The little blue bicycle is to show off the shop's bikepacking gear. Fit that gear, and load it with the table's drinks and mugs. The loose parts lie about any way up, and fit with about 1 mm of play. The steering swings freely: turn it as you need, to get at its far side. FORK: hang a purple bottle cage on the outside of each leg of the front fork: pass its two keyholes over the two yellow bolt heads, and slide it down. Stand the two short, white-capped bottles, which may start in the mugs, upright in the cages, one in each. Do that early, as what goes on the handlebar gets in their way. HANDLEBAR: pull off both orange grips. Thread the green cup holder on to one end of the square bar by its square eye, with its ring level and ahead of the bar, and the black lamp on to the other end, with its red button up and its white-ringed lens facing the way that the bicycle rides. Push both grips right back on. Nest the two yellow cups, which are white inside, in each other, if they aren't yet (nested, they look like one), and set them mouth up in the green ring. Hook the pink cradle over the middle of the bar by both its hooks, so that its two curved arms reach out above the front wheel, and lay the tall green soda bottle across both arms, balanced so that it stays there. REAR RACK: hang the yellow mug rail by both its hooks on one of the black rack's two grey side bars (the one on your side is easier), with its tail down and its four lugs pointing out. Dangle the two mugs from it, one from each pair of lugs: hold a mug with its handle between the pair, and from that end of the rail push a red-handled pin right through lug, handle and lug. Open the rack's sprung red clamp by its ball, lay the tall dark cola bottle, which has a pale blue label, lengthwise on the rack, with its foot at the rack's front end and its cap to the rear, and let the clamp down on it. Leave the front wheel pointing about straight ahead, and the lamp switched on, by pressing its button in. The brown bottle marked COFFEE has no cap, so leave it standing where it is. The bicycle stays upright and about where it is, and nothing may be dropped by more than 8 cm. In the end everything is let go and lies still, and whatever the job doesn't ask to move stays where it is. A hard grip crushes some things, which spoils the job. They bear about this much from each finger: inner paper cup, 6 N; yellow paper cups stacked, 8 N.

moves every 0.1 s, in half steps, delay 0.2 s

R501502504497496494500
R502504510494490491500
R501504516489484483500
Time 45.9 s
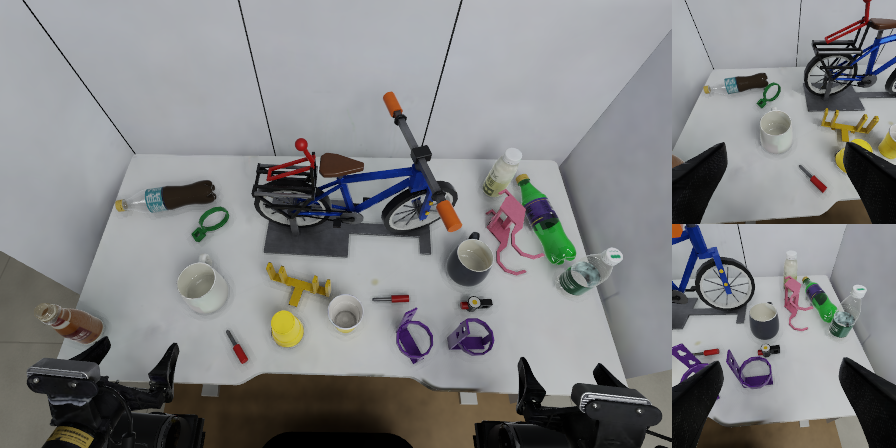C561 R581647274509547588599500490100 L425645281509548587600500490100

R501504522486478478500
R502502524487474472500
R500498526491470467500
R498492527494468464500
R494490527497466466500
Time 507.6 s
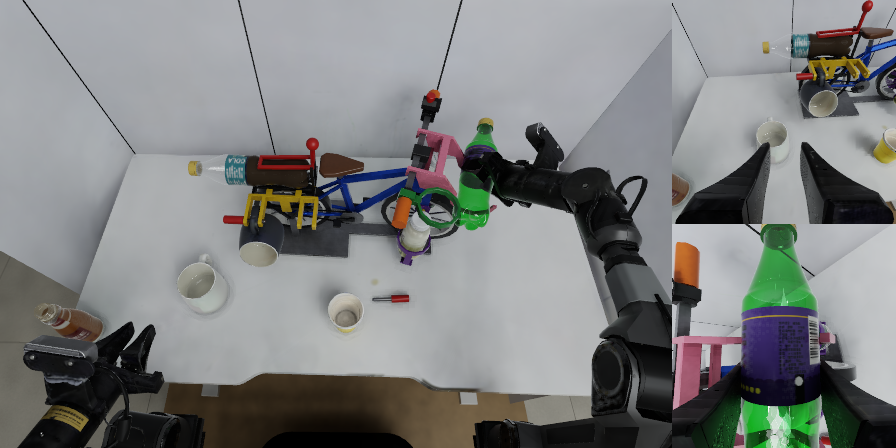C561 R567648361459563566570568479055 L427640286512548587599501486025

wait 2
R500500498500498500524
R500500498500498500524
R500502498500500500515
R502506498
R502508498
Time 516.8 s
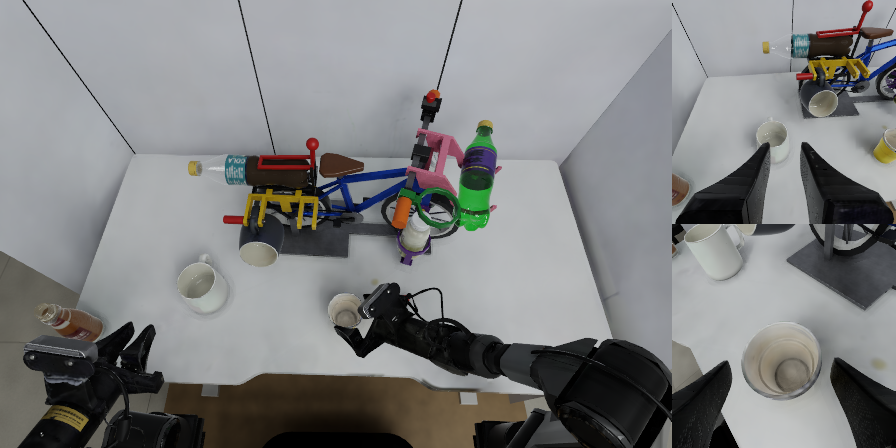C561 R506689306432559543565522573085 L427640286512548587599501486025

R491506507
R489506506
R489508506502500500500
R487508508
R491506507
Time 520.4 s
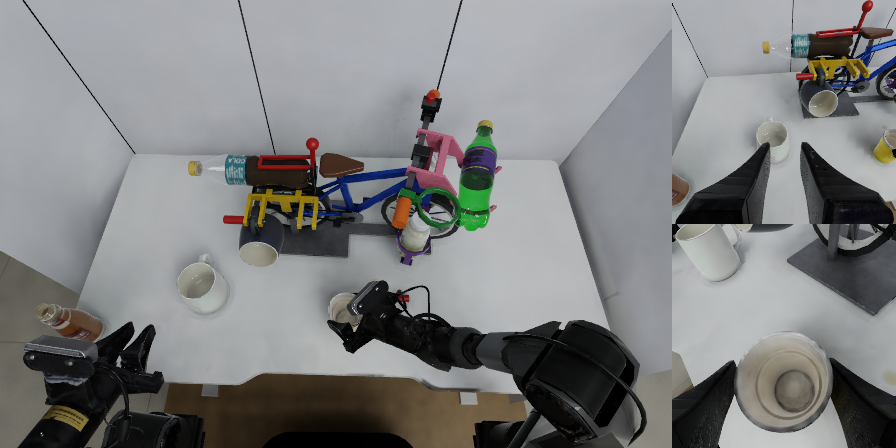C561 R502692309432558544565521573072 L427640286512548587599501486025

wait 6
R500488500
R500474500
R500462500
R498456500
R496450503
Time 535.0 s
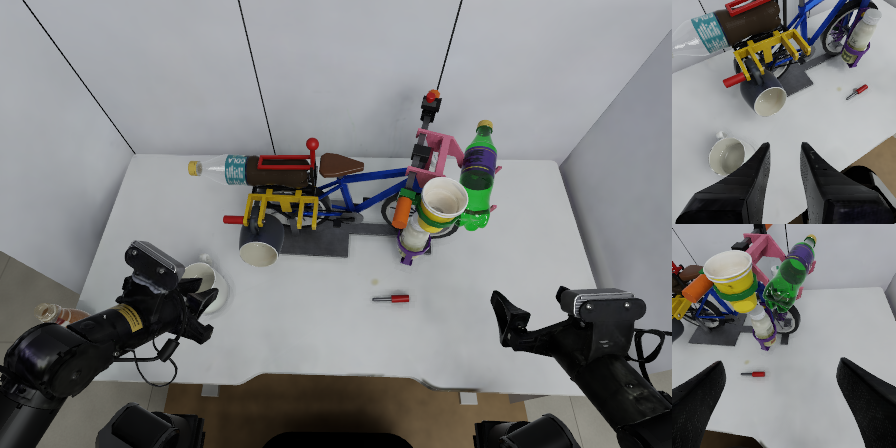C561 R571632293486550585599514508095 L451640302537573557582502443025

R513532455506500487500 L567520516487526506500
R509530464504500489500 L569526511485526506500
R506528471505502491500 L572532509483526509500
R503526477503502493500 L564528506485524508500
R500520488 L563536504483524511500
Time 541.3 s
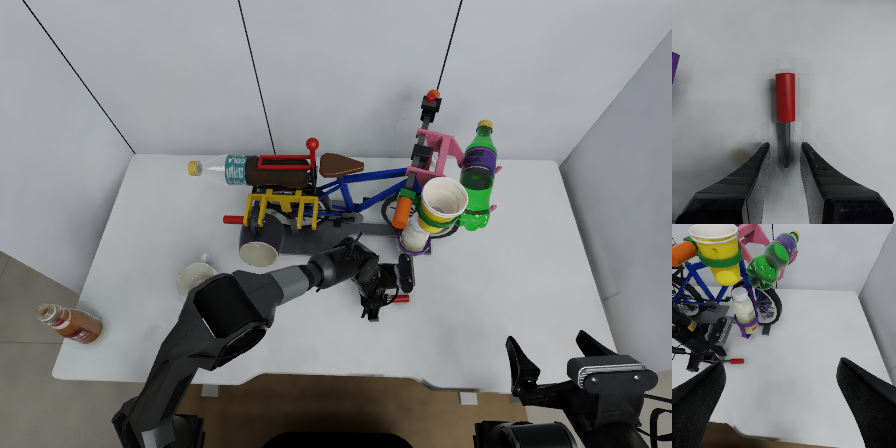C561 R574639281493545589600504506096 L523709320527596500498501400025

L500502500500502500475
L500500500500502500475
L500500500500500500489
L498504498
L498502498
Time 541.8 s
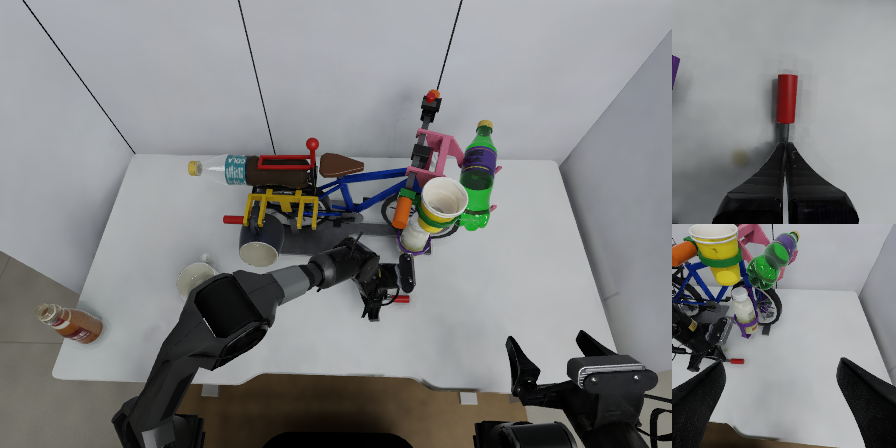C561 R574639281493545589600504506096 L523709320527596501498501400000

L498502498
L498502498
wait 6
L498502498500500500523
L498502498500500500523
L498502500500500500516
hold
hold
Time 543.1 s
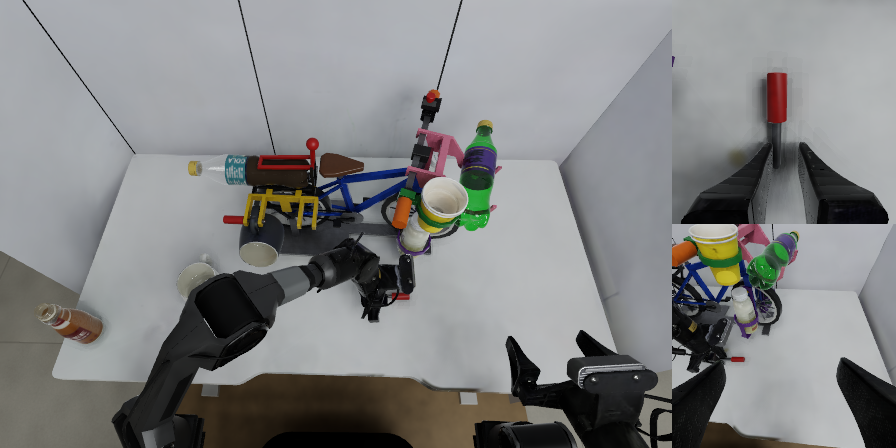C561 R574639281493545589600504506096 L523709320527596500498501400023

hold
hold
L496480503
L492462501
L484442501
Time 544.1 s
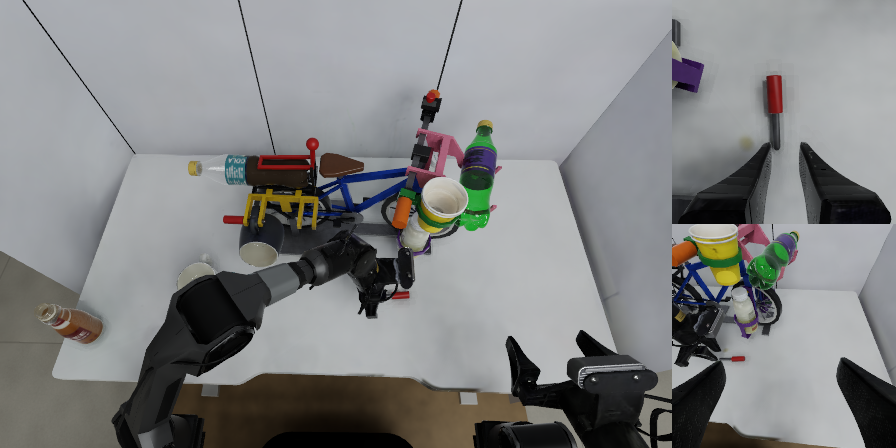C561 R574639281493545589600504506096 L521698320528596500497501400023

L494482503
L495486505
L495486505
L497486505
L497488505
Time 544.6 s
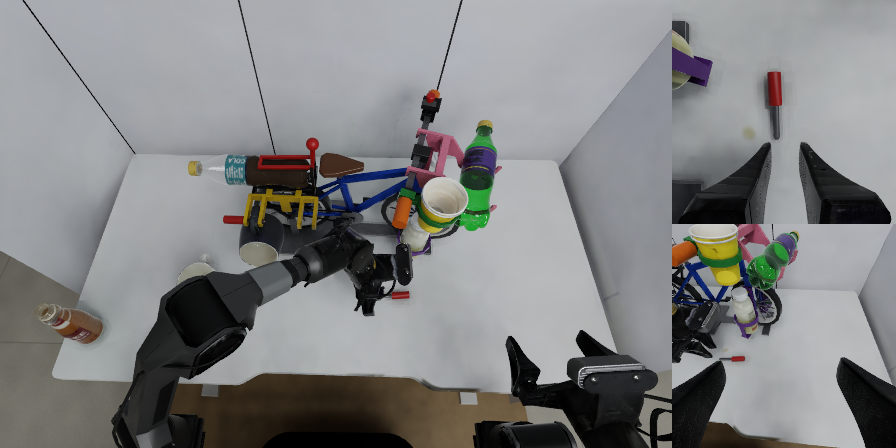C561 R574639281493545589600504506096 L520696319528596500497501400023

L499490504
L500494502
hold
hold
hold
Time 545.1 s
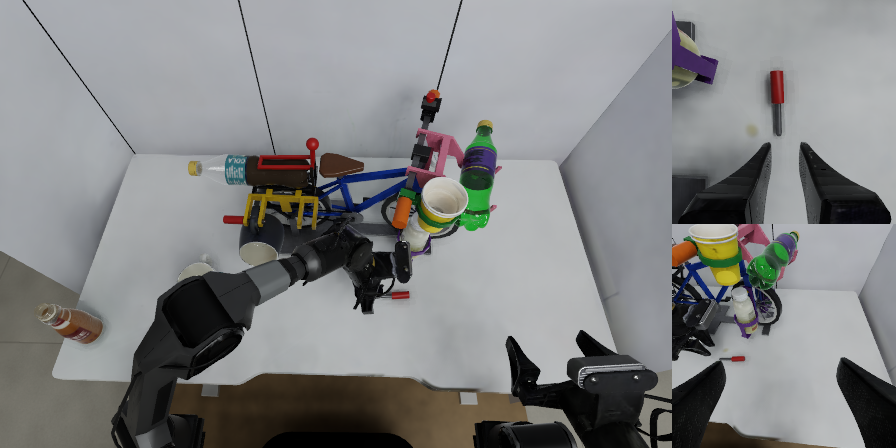C561 R574639281493545589600504506096 L519694320528596501497501400023

hold
L501506504
L501512506
L501514506500498498500
L501520506
L501526506
L503530508500498498500
L503526506
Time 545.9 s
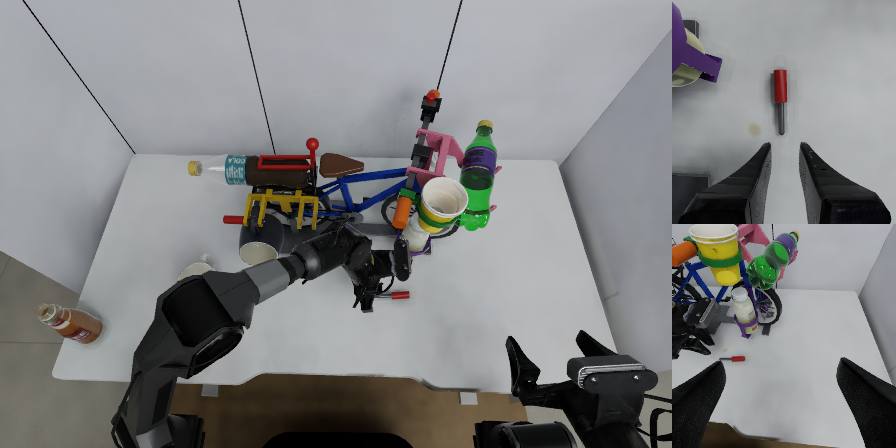C561 R574639281493545589600504506096 L519694321528596501498501400023

L505520503
L502516500
L502516498
L504514497
L504514499
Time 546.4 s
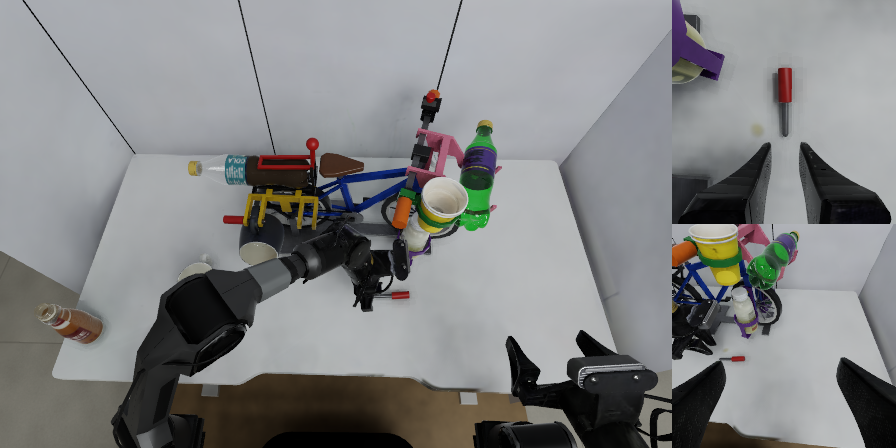C561 R574639281493545589600504506096 L519696322528596501499502400023

L502512500
L500508498
hold
hold
hold
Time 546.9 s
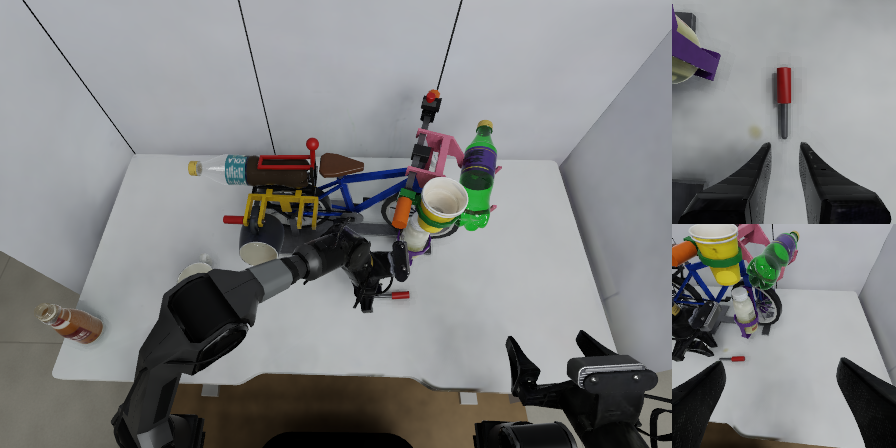C561 R574639281493545589600504506096 L519698322529596501499501400023

hold
L506514501
L510528500
L512536502
L512534502
L514528502
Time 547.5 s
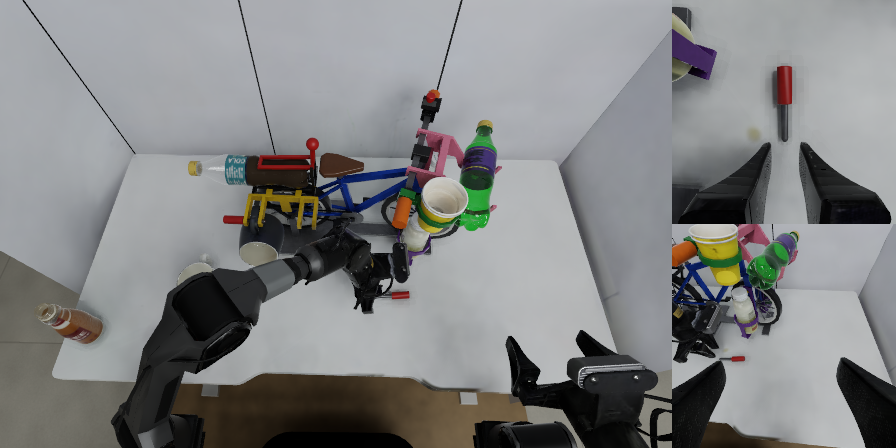C561 R574639281493545589600504506096 L520702322528596501500501400023

L512516500
L512510500
L514508500
L516510499
L516512499
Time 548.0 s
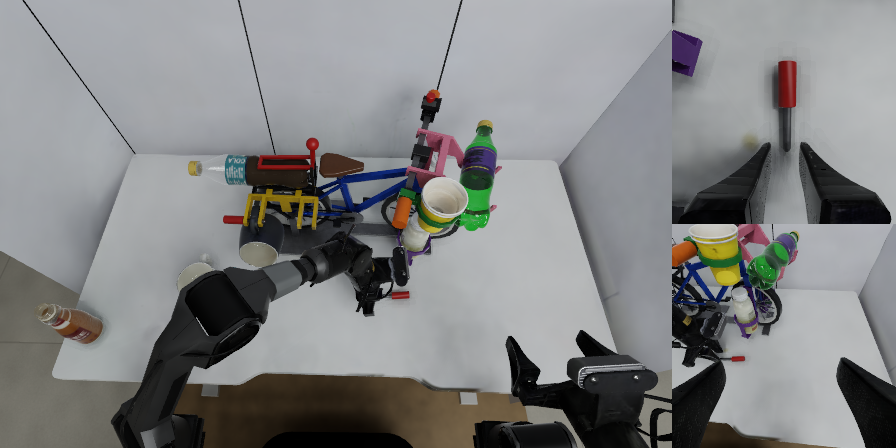C561 R574639281493545589600504506096 L520707322528596501501500400023

L516510498
L516506498502504498500
L514500498
L512496498
L512496496
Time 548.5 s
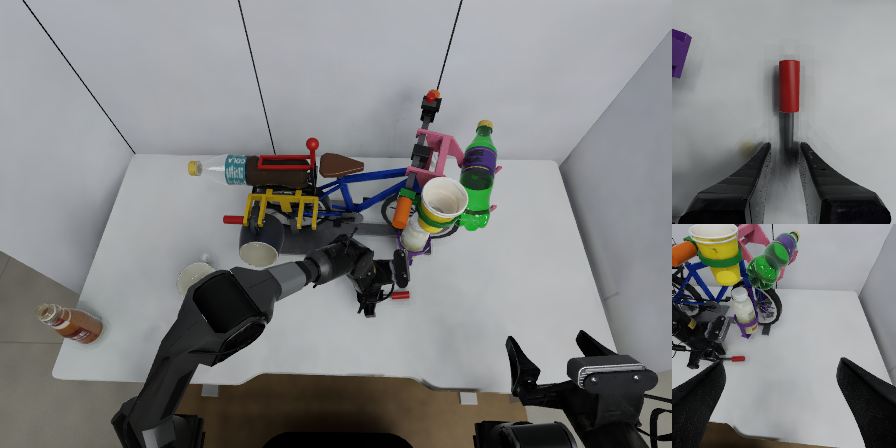C561 R574639281493545589600504506096 L521710323528596500500500400023

L512494498
L510494498
L508496497
L504498497502500498477
L504498499502500498477
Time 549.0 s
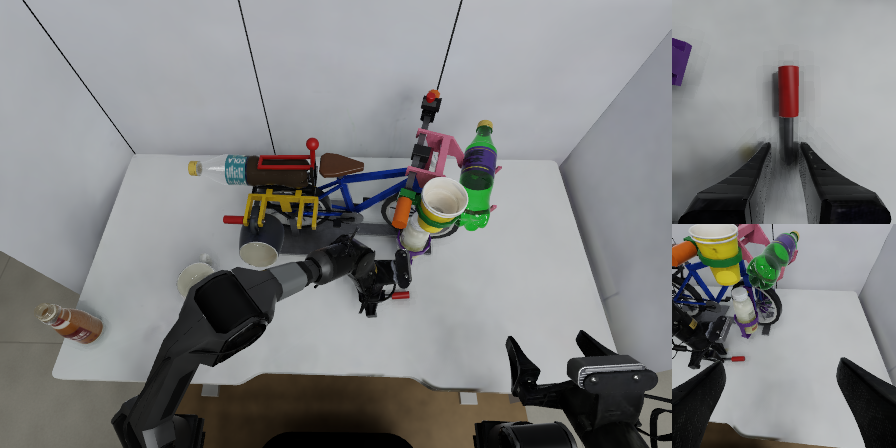C561 R574639281493545589600504506096 L522710323528596501499501400023

L500498500500500500490
L498500498500500500494
L498500498500500500494
L498500498500500500494
hold
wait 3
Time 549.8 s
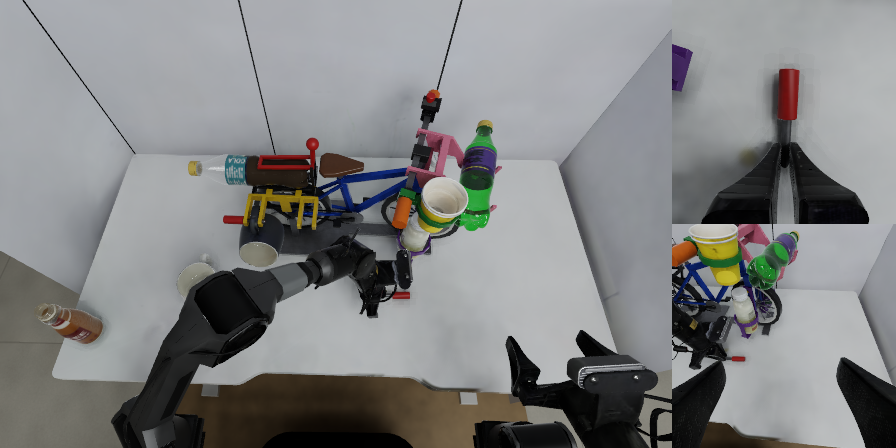C561 R574639281493545589600504506096 L523710323529596501499502400007

L500478498
L500458500
L495438493502504502494
L490426489505506505494
L483432484516516510494
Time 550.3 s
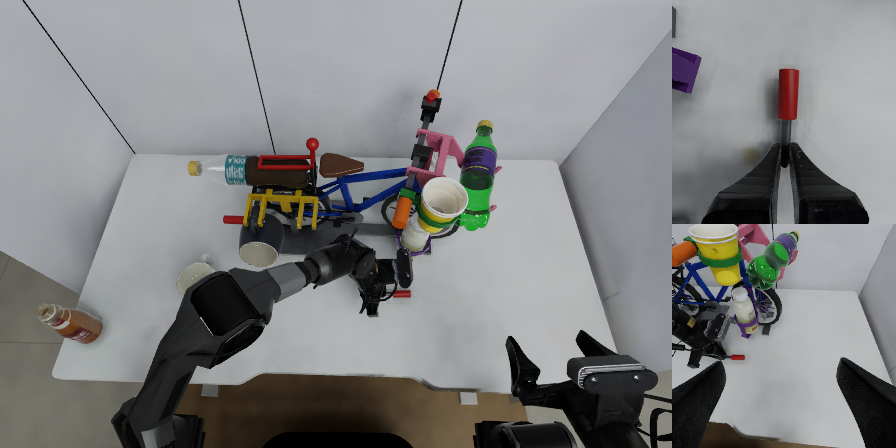C561 R574639281493545589600504506096 L523705322530595502499502400007

L475442482524522512494
L469450483528530514494
L466452489532532511494
L467448499534532509494
L470444505535534507494
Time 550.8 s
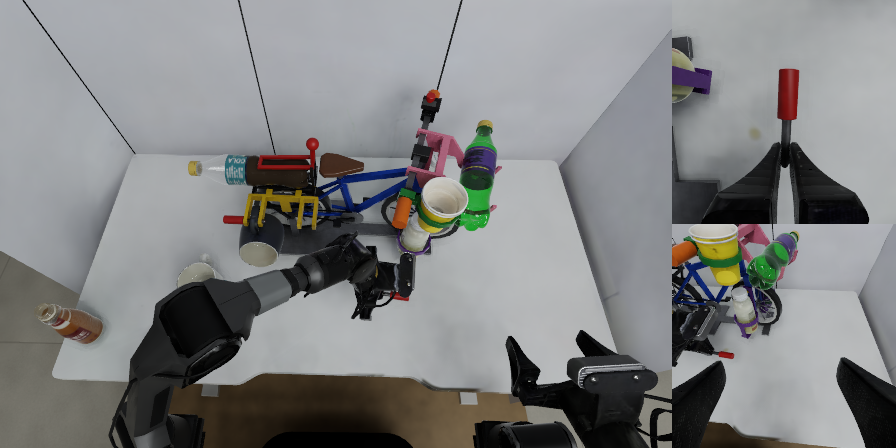C561 R574639281493545589600504506096 L518693318525596511482515403007

L473440510537534506494
L474438514537536506494
L474436516537536506494
L475434518537536506494
L475432520539534506494
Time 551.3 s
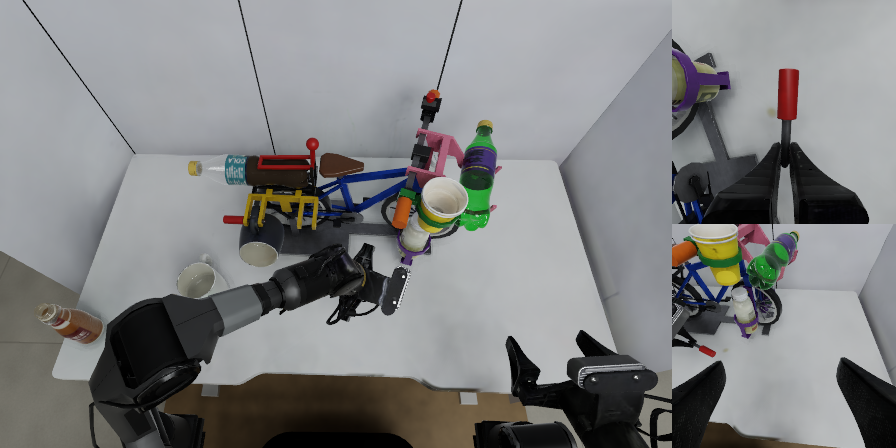C561 R574639281493545589600504506096 L512681318526593527459535416007

L477430520539534506494
L479430522539532506494
L481430521540532508494
R503488518506500501500 L483430521540532508494
R503476534510500502500 L483430521540532510494
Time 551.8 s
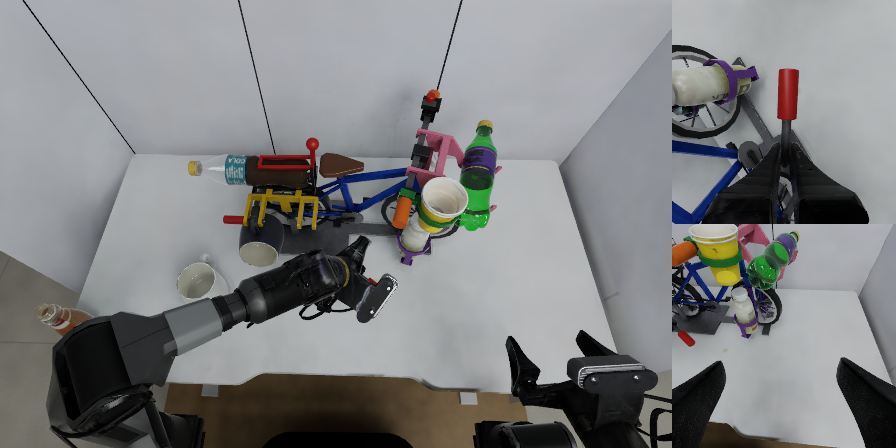C561 R574639281493545589600504506096 L507667321530585542439552439007

R488468554515494504460 L487432520538532510494
R474466567519486505460 L491434520536530509494
R474474555515486504460 L494450515527522506494
R461478547513482506469 L496456513527520506494
R449482547513478508482 L496456513527518506494
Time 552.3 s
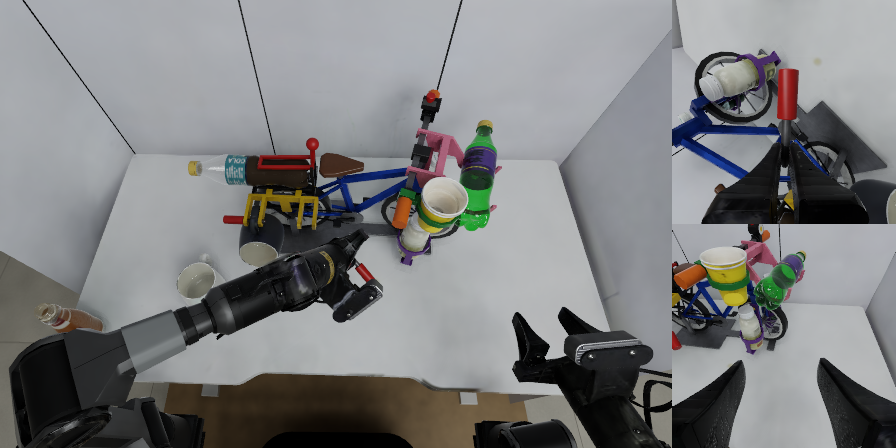C561 R571634291486537592599505513048 L504655323536576554426559467007

R440486546513476508495 L498456514528518508494
R430486543514474510500 L500452512527520506494
R423484538514472512500 L502450510530522508494
R422484534514474512500 L502452510527520506494
R422478532516474512500 L504450510529520506494
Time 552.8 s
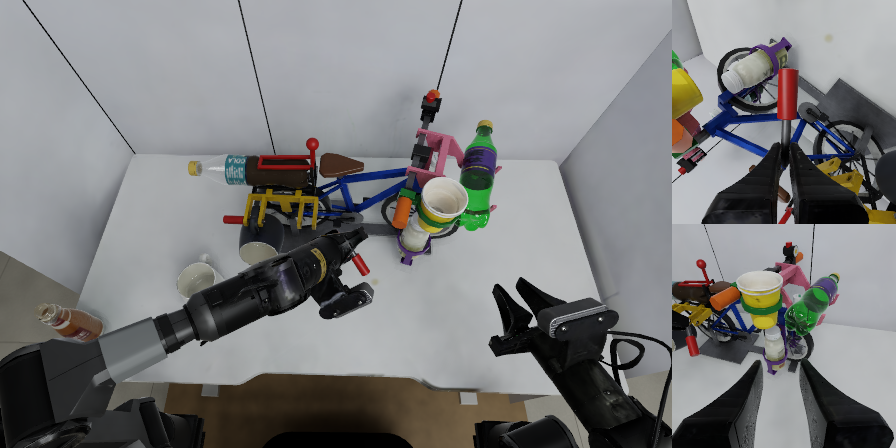C561 R559632301469529591595508530030 L504647325541568561421559487007

R420472531518476511500 L503450508529522506494
R425470528520476509500 L503452506529520506494
R425466526522476509500 L505448505530520508494
R423464526523474506500 L505446505531520507494
R431464523523476503500 L505448503529520506494
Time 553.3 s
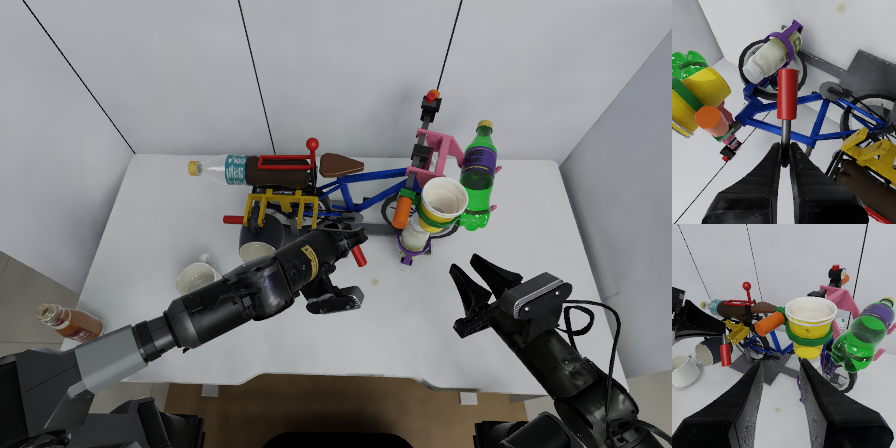C561 R544628308452517586588511547030 L504639325547559566418556508007

R426466520522472501500 L504442501531520505494
R428462517520470501500 L504438497533522505494
R441468511514472502500 L502454500527516504494
R456474505510476500500 L502466500521512503494
R449484500506474499500 L502458498525514502494
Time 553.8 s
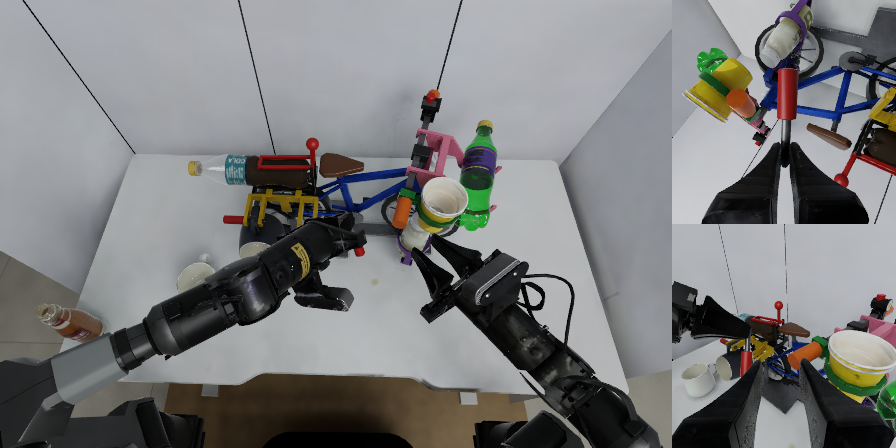C561 R530624313438506578578504562030 L504629325555548569419550530007

R443486499504472499500 L499444494531516503494
R451486500504476499500 L499448496529514504494
R463488494502480502500 L499450494527514504494
R470490492502484502500 L499456492525512502494
R474490492500486502500 L499458492523512503494
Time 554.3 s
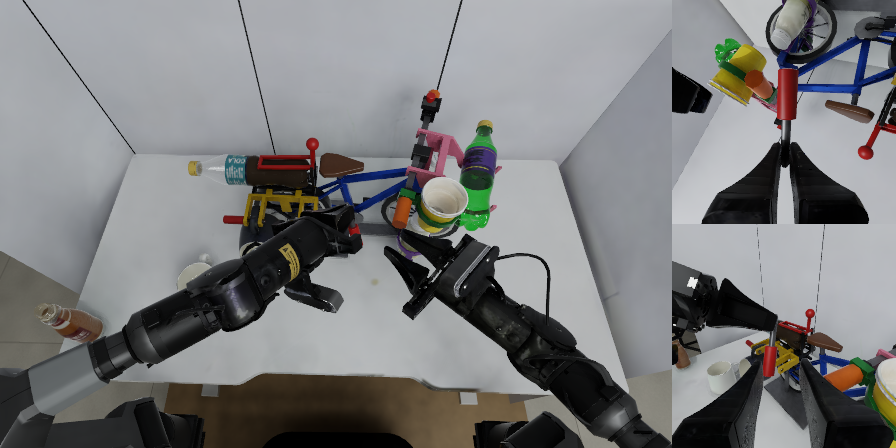C561 R520623313426506567567502574030 L504621323560538570421543544007

R477490494500490502500 L499464494520510501494
R485488496502494502500 L501470494516508501494
R491488497 L499472494514506502494
R495486497 L499474494514506500494
R496486499 L499474494514506500494
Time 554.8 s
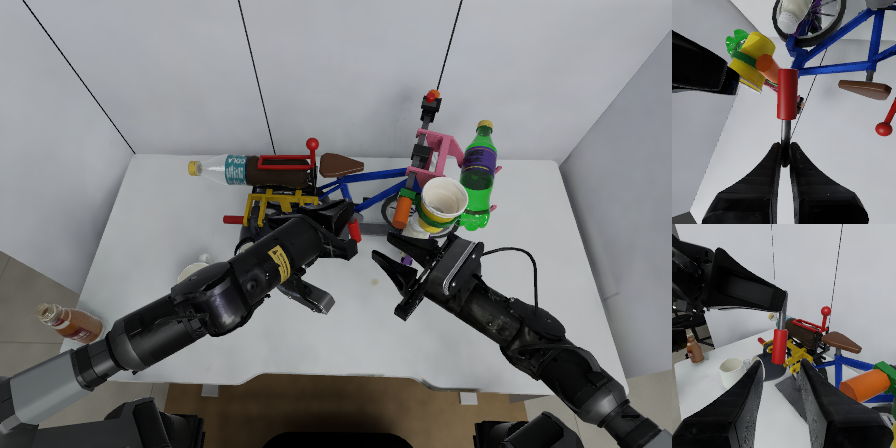C561 R517625312422507562562504578030 L503616321564532570424536554007

R498486498 L499474494514506500494
R498486498 L499480496510504500494
R498488498 L502484498508502501494
R498490498 L502490500506502501494
R500494500 L502490500
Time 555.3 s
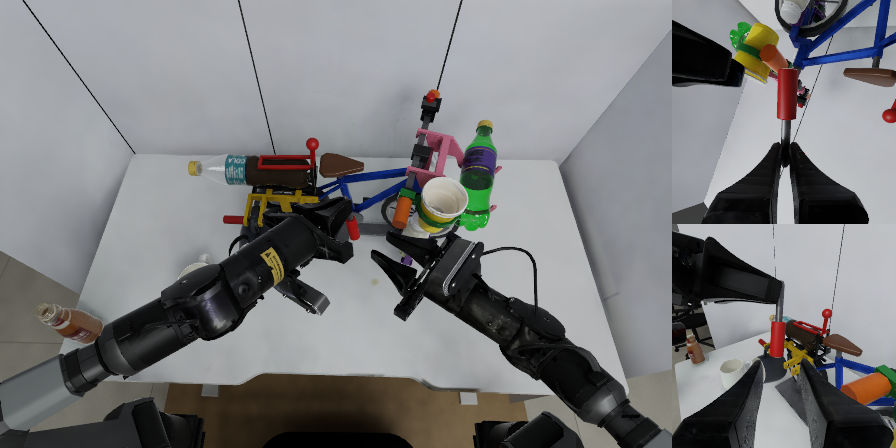C561 R516624312422506562562503578030 L503613320566528570425533558007

L502492502
L502492502
L500492502
L500492500
L500494500
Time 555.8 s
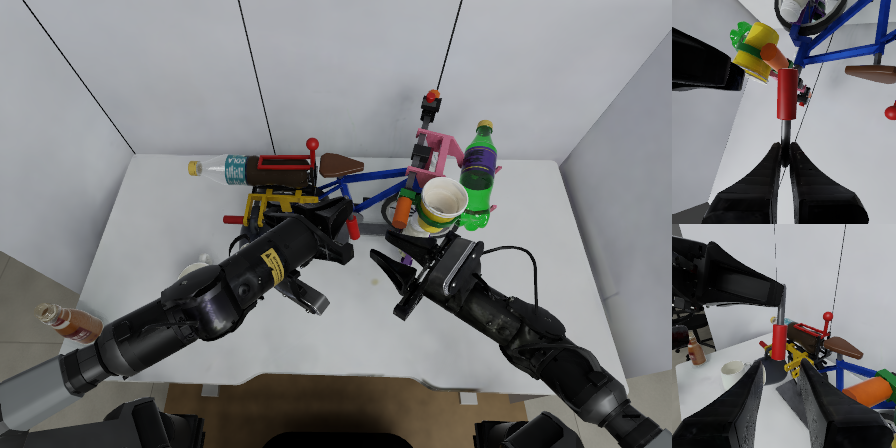C561 R516623312421506562562503579030 L503613320566527570426532559007

L500496502
L500496502
L500496500
hold
hold
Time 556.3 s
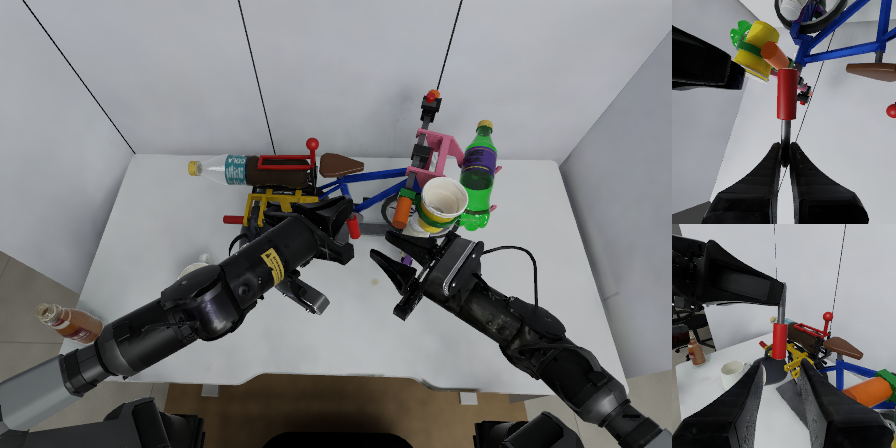C561 R516623312421506562562503579030 L503612320567526570426532559007

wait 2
R496500501500500502500
R494500503499500504500
R493502507499502504500
R491506507499502504500
R489508508499502504500
R489510510499502506500
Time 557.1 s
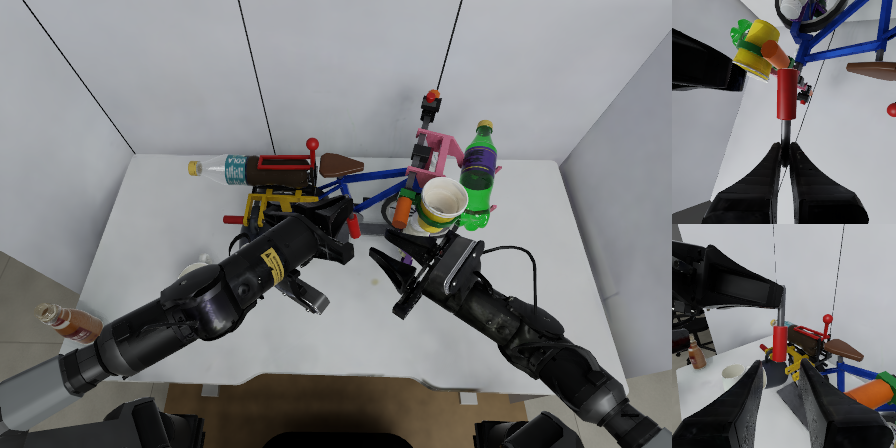C561 R516622312422504562562504578030 L503612320567526570426532559007

R489514510497502507500
R489516508497502505500
R489518506497502505500
R489520506497502505500
R484520513
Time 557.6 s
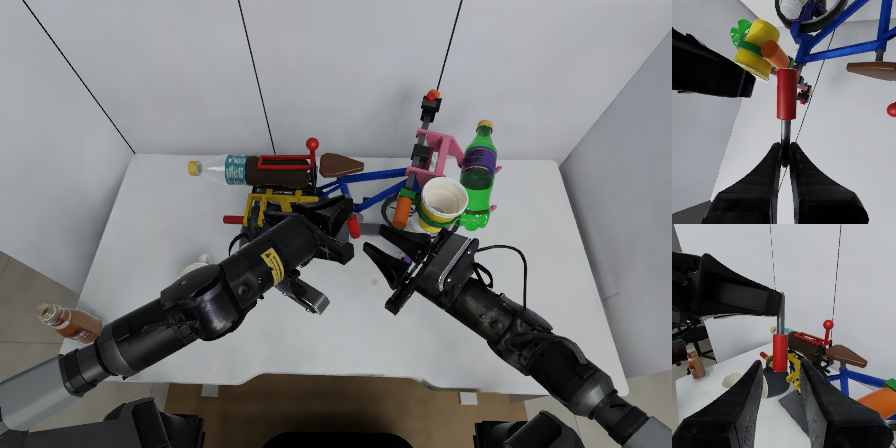C561 R514622314422500563563507578030 L503612320567526570426532559007

R480518517
R480516517
R480508517
R482504515
R484502515
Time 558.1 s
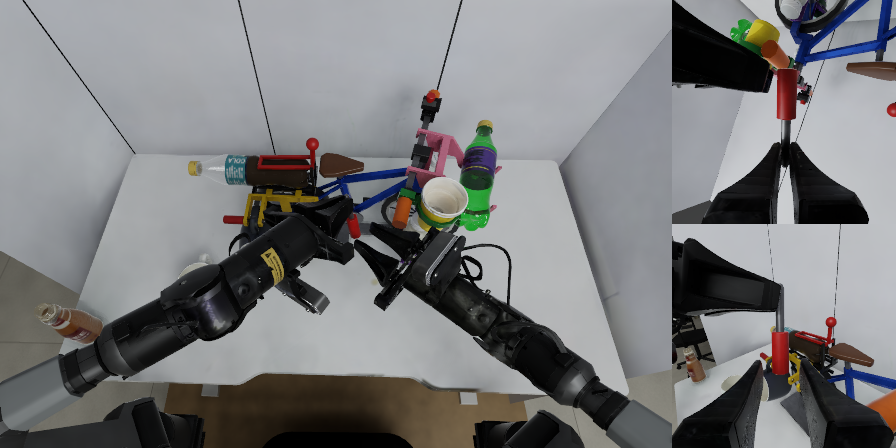C561 R510624317423499563563509577030 L503612320567526570426532559007

R484504513
R484504513
R486504512
R491504507
R495504505
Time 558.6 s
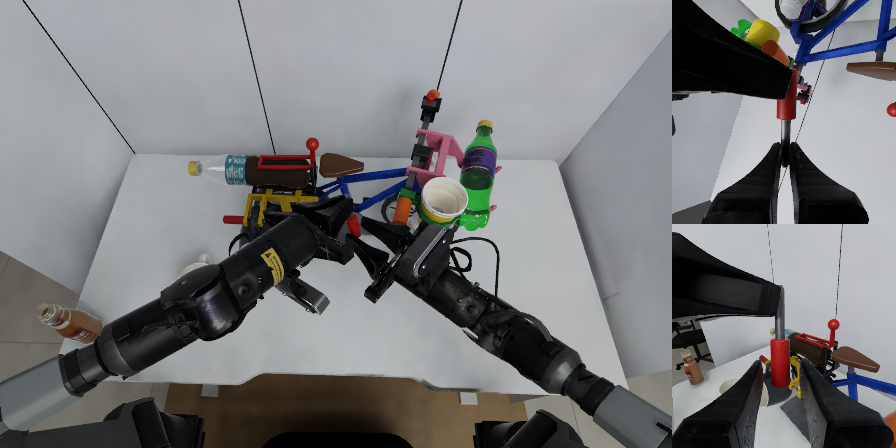C561 R507624319423499563563509577030 L503612320567526570426532559007

R496504503
R498504502
R498504502
R498504502
R498504502500502500475
R498502500500502500475
R500502500500502500489
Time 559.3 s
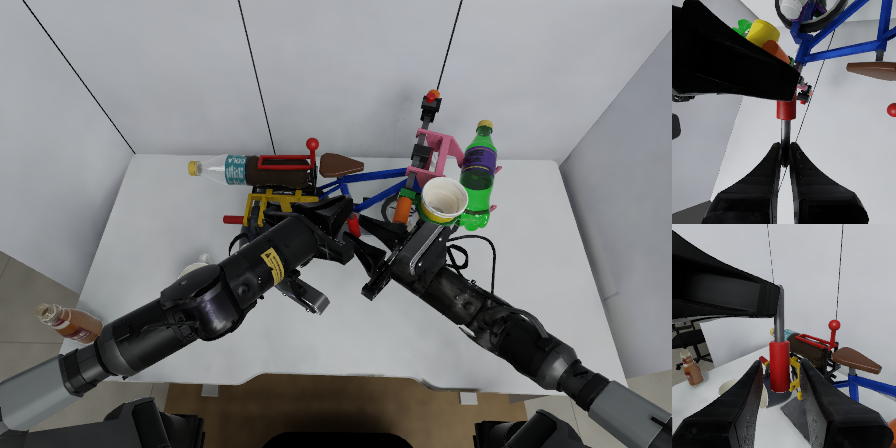C561 R506624320423499563563509577017 L503612320567526570426532559007

R500504500498500500491
R500504500498500500491
R502504500498500500491
R500504500
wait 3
L500502500498500500515
L500500500498500500515
L500500502500500500511
